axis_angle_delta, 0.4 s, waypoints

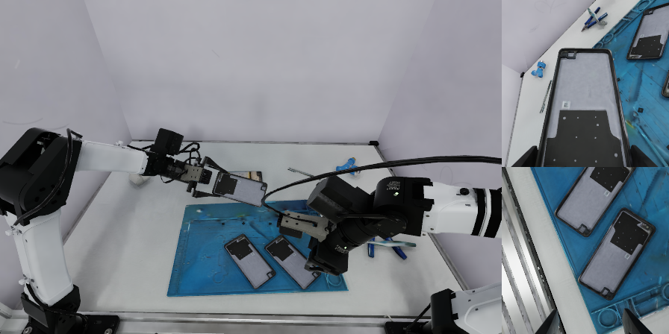R 124 -132 141, 13 35 -93, 95 -30 2, 51. L 358 100 137, 1 -92 -39, -75 25 -62, 73. Camera -168 5 656, 76 1 -65, 2 -100 1

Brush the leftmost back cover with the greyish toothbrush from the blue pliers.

right position: 1.9 -6.3 -1.1; rotation: -0.27 0.24 0.93 9.2; gripper: 3.1
left position: 4.7 -2.7 7.1; rotation: -0.59 -0.80 0.13 18.1; gripper: 6.2
